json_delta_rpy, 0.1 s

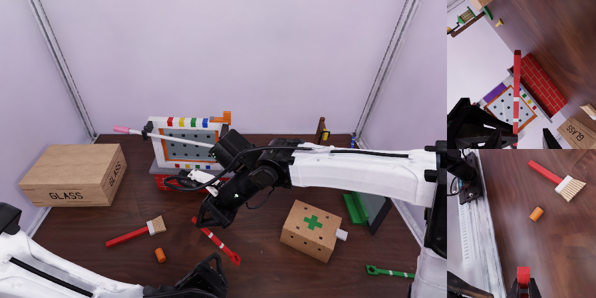R 179 41 173, -9 65 -75, 91 -25 -33, 9. L 99 19 143, 91 -22 -35, -14 63 -76, 38. Camera -158 -20 663, 77 2 -64, 2 -100 -1

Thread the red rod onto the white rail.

{"right": {"grip": 0.00}, "left": {"position": {"x": -1.0, "y": -1.8, "z": -1.9}, "rotation": {"roll": 0.6, "pitch": -0.1, "yaw": -0.2}, "grip": 0.41}}
